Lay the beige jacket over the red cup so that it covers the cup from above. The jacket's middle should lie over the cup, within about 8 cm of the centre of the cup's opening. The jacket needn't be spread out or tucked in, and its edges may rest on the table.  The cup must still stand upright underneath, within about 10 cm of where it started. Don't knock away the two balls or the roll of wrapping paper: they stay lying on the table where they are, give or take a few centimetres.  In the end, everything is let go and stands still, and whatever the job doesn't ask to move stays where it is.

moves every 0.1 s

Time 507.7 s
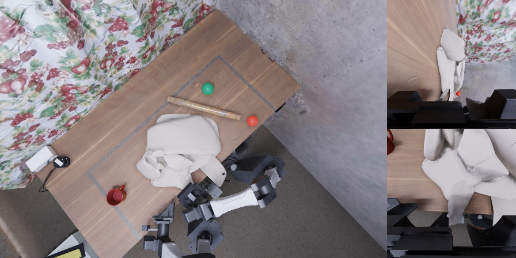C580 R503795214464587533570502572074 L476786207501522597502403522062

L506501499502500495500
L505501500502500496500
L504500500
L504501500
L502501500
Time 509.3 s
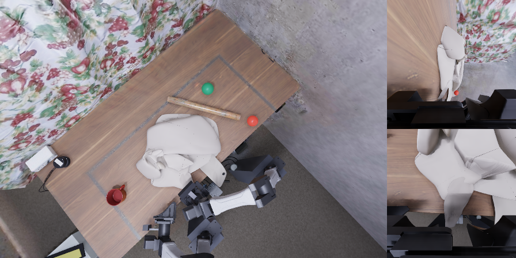C580 R504802216466588534570500572074 L477786207502520598499402520062

R493532501
R493528499499499503500
R493526498499499503500
R493518498499500503495
R493511499499500503495
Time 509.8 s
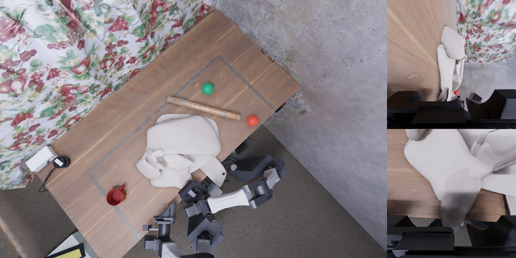C580 R504811216465588534570500572069 L477786207502520598499402520062

R495506499
R496504499
R497504500
R498503500
R499503501
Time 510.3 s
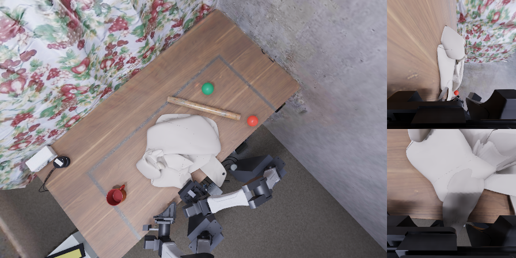C580 R503811215464587533570502572069 L477786207502520598499402520062

R500503501500500500460
R500502501500500500460
R500501501500500499460
R501501500500499499460
R501501500500499499460
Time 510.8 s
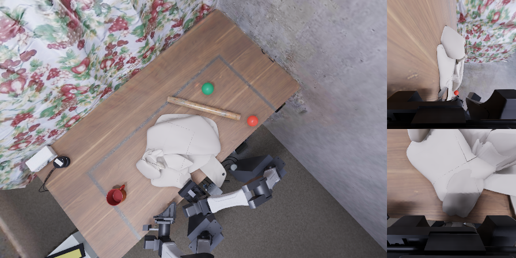C580 R502812216463587533570503571042 L477786207502520598499402520062

R501501500500499499460
hold
R499492499
R498483498
R495472496
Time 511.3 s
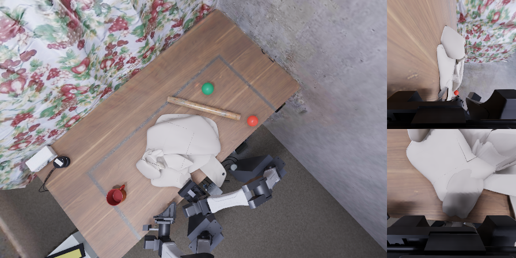C580 R503811216464587533570502571042 L477786207502520598499402520062

R492463495498499500490
R487455494495499503490
R484451494491498505490
R483448495488498506490
R482443496486497507490
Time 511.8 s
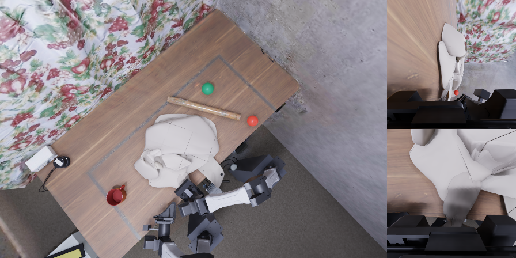C580 R500803214467591525570506571041 L477786207502520598499402520062

R481440495486497509490
R480437494486497511490
R483445494490497512490
R486453493493497511490
R489459493496498511490
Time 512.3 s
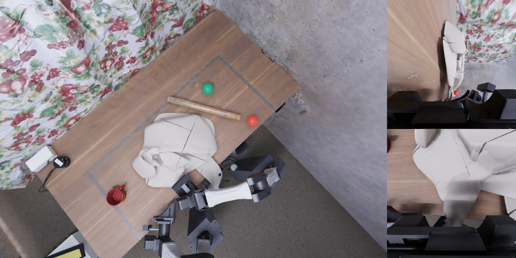C580 R497796215467593514570514570041 L477786207502520598499402520062

R488461493497498511490
R488461494497499511490
R487461494497499511490
R487463494497499511490
R488471495498499509490
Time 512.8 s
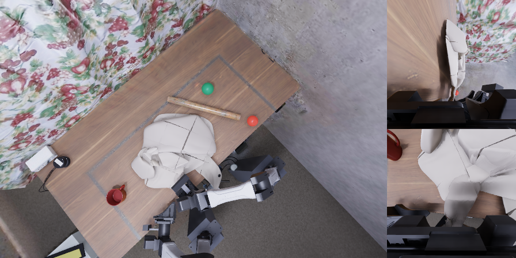C580 R496789214462592512569519570041 L477786207502520598499402520062

R493484496499499506490
R496497497
R499506498
R500507498
R500507499
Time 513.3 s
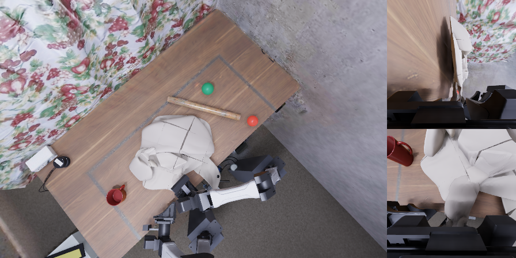C580 R494785213458590511567523570041 L477786207502520598499402520062

R500507499
R500507500
R501507501
R501507501
R502508501
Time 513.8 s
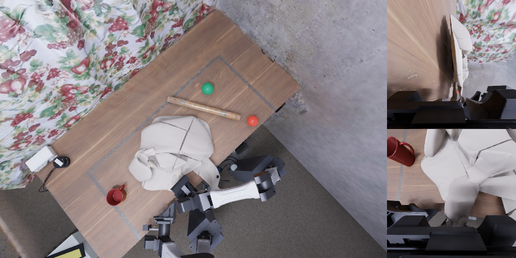C580 R494785213457590510567524571041 L477786207502520598499402520062

R502507501
R502507501
R502506502
R501505502
R501504502
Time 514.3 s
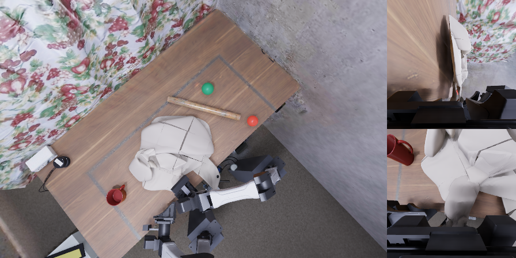C580 R494786213457590510567523571041 L477786207502520598499402520062

R501503502
hold
hold
hold
L500496509500502500500
L500493517501504500500
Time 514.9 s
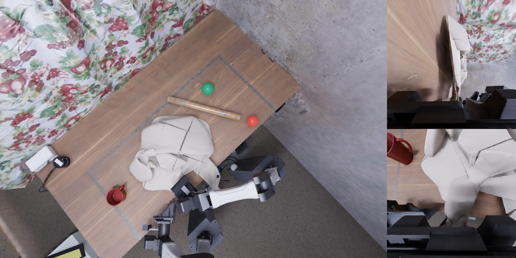C580 R494787213458590511567523571041 L477786207502520598498402520062

L500489528502506500500
L499486534503507501500
L497487537502504501500
L494489536
L494492526501499501500
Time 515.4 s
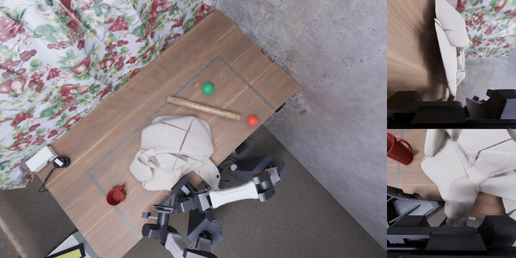C580 R494787213458590511567523571041 L479783220512519598501402519062

L494495523
L495497521
L499499521
L500500518
L500500514
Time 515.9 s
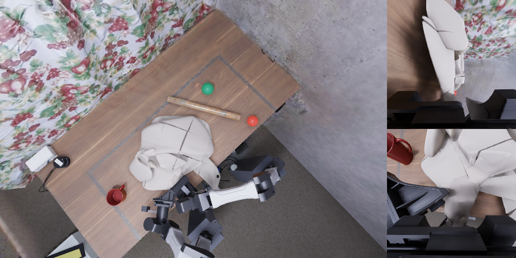C580 R494787213458590511567523571041 L478783227510518598501402518062

L500500512
L501500512
L502501512
L503501512
L502501510
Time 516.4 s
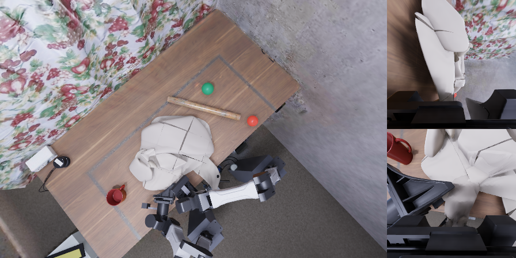C580 R494787213458590511567522571041 L478783231510519598501402519062

L501500507501500499460
L501500505501500499460
L502499504501500500460
L503495503502502502471
R502500499 L504493503503503503485
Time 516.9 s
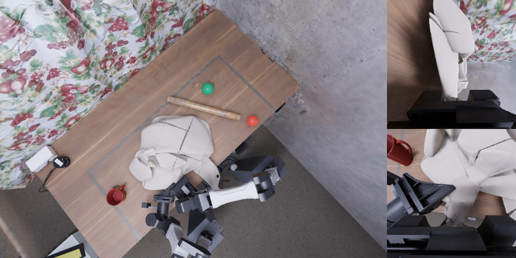C580 R494787213458590511567523571041 L477785231507520598497402521014

R502500499 L505492503503503503486
R502500499 L504492503503503503486
R502500499 L504493502503503502486
R502500498 L504494502502503502490
R502501498 L504495501502503501490
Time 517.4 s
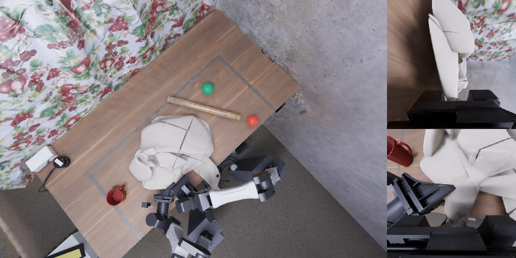C580 R494786214457590512567522570041 L477784232507519598499402519014

R502501498 L504496501
R501501498 L503496500
R501501498 L503497500
R501501498 L503497500
L503497500
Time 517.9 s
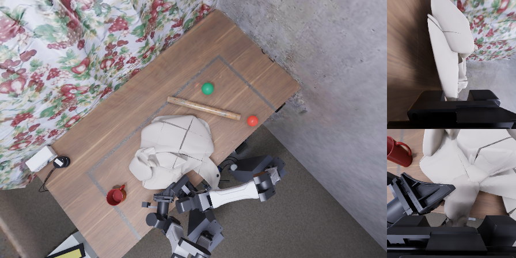C580 R494786214458590512568522570041 L477784232508519598500402519014

L503497500
L503497500
L503497500
L503497500
L502497500
L502498499
L502498499
L502498500
L502498500
L502498500
L502498500
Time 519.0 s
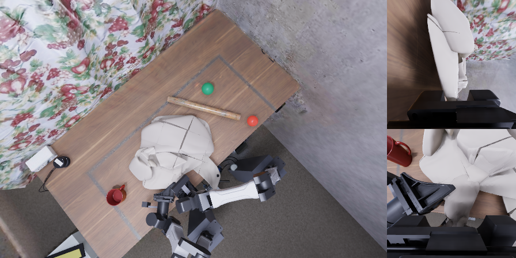C580 R494786214458590512568522570041 L477784232508519598499402519014

L502498500
L501498500
L501498500
L501498500
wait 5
R500501499500499500534
R500501499500499500534
R500501499500499500532
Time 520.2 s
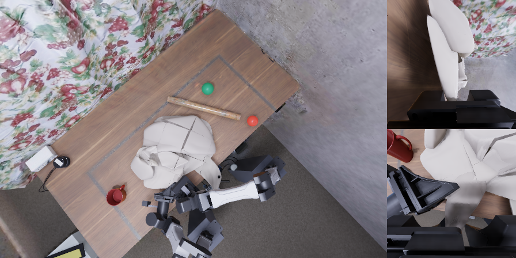C580 R495786212459591509565522573069 L480781232515515598501401515014

R497501503501503501512 L496507499498496500490
R496500506501505501500 L487513500495491499490
R496500506501506502500 L483515501494488499490
R496500504500505502500 L484515501494488500490
R497499500499504501500 L485514502494489500490
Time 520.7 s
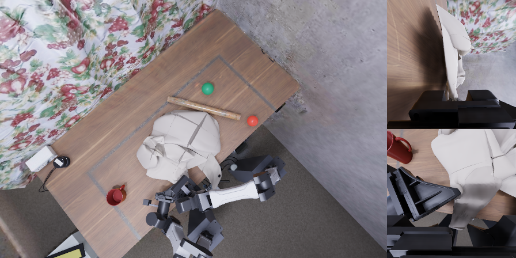C580 R494787214458590511566521572074 L481780232518514597502401514012

R503491497 L487514502495490499490
R509483495 L489512501496492500490
R519471494500500501500 L490510501496493500490
R527460493 L491505502498494502490
R527456493500499502500 L492502502499496502490
